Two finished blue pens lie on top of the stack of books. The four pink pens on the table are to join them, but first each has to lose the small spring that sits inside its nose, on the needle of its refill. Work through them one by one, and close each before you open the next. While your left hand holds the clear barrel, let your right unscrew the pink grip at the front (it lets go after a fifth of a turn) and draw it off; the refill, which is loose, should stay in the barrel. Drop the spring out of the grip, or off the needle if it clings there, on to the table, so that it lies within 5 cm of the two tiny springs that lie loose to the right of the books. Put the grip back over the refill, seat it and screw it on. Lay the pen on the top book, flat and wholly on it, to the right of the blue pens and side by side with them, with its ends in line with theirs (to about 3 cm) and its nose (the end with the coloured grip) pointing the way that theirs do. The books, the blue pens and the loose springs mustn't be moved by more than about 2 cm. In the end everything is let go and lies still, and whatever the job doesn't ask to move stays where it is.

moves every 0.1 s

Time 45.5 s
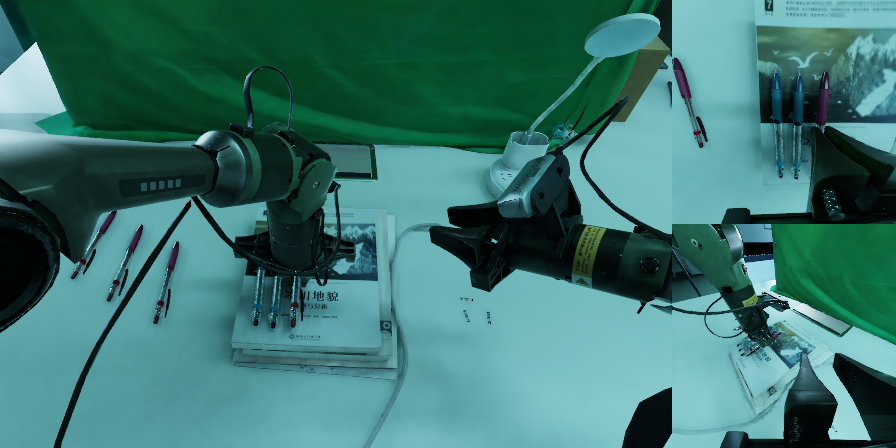C547 R530590332431540560565500576035 L488621332498599514600502500008

L500507501
L499508501
L499509501
L500500500
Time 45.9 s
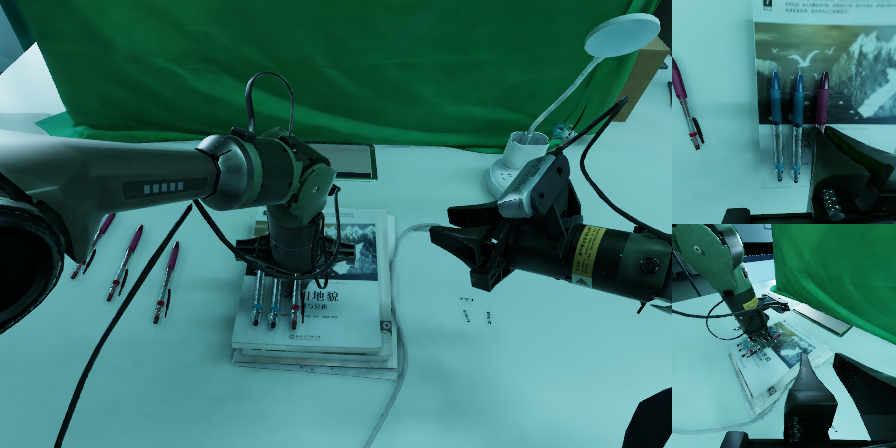C547 R530590332431540560565500576035 L488622332499599515600501500008

L500500500
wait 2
L500501500500500500514
L500501500500500500508
L500501500500500500505
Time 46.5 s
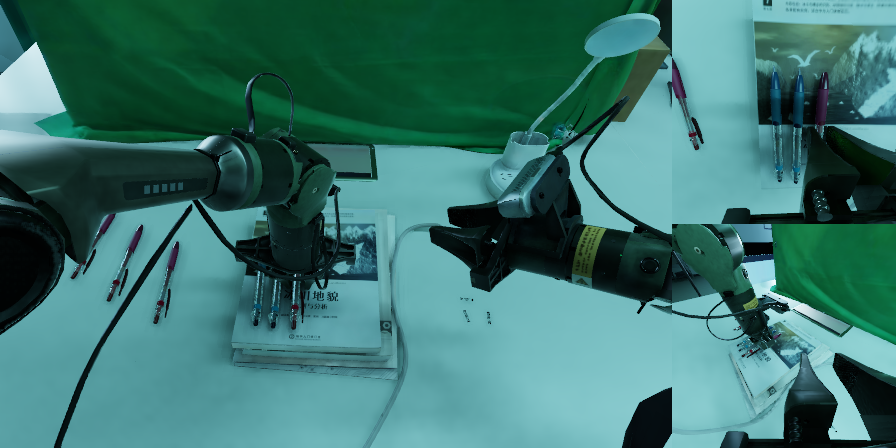C547 R530590332431540560565500576035 L488622332499599515600501500017

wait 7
L500489500
L499478500
L496469500
L493462501
